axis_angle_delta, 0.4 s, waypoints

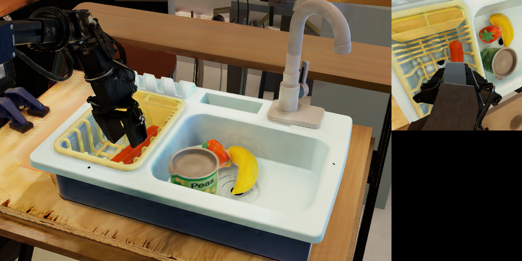R 340 6 88, 6 -31 -95, -27 -92 28, 37. Camera -172 -312 513, 76 31 -58, 38 -92 0

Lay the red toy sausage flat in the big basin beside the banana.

position: 1.0 -0.5 -3.0; rotation: -0.15 0.28 -0.95 1.6; gripper: 3.6
